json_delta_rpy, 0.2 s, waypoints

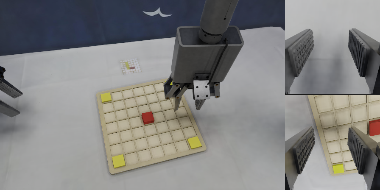R 460 -75 81, 4 2 -100, 10 99 2, 41. L 516 304 88, 0 -37 -93, -100 -5 2, 42. Camera 186 62 519, 58 -8 -81, -15 -99 -1

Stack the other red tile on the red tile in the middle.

{"right": {"position": {"x": -2.2, "y": -61.6, "z": 11.6}, "rotation": {"roll": -0.9, "pitch": -1.1, "yaw": -8.3}, "grip": 0.53}, "left": {"position": {"x": 0.1, "y": -0.1, "z": 0.0}, "rotation": {"roll": -0.3, "pitch": -0.6, "yaw": -0.3}, "grip": 0.54}}
